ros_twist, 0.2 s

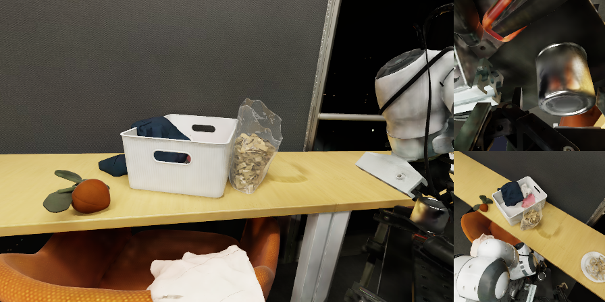R 277 -208 49, -36 -42 -83, 76 -65 0, 81. Camera 346 421 292, 62 -72 -31, -74 -67 6

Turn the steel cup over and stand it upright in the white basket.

twist: {linear: {x: 0.001, y: 0.000, z: -0.003}, angular: {x: 0.00, y: 0.00, z: 0.00}}
gripper: {position: 0.081}
